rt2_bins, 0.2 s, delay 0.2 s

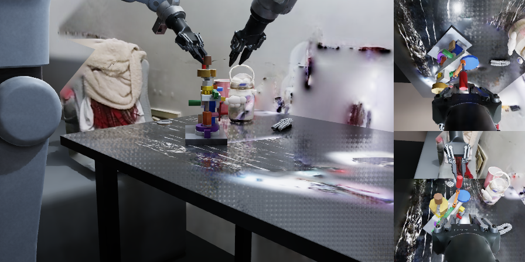R 589 -109 227, 13 67 -73, 99 -9 9, 33. L 595 36 223, 8 -72 -69, 99 12 -1, 22. Camera -278 -1018 304, 61 76 -22, 78 -62 0

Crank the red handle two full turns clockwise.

0 128 128 128 128 128 128 169 128 128 127 128 128 128 255
